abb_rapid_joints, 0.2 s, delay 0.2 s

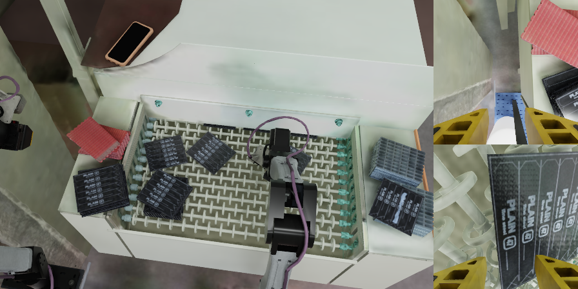R joints 3 111 68 -24 12 -63, 426 -325 141, 39 -19 -90, 80 -41 43, 39. L joints 14 77 97 -83 6 12, 273 361 418, 44 1 -90, 0 -100 -1, 29. Camera -147 -201 1213, 51 8 -86, 15 -99 0
T_ROB_R: MoveAbsJ [2.6,111.2,67.7,-23.7,12.4,-62.7], vmax, fine, tool0;
T_ROB_R: g_MoveTo 38.8;
T_ROB_L: MoveAbsJ [13.6,77.2,96.7,-83.4,5.6,12.3], vmax, fine, tool0;
T_ROB_L: g_MoveTo 28.9;

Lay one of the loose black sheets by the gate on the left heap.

T_ROB_R: MoveAbsJ [3.2,109.1,67.0,-23.9,13.2,-63.5], vmax, fine, tool0;
T_ROB_R: g_MoveTo 39.3;
T_ROB_L: g_MoveTo 29.6;
